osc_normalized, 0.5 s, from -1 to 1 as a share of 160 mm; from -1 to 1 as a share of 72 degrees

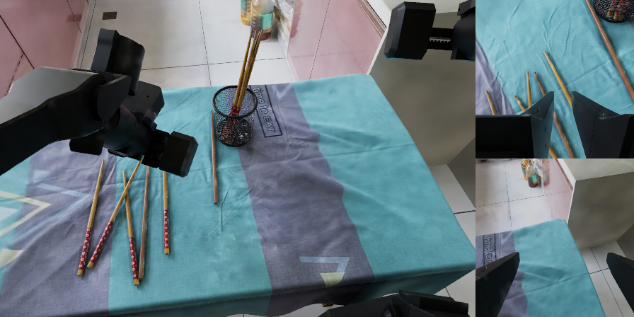R 329 -350 287, 72 -26 -64, -33 -94 2, 86. L 363 87 104, 38 -15 -91, -50 -87 -6, 17. Camera 14 8 550, 56 -13 -82, -20 -98 1

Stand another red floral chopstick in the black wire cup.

[0.000, 0.000, 0.000, 0.000, 0.000, 0.000, -1.00, -0.324, 0.493, -0.286, 0.093, 0.279, 0.070, 0.59]
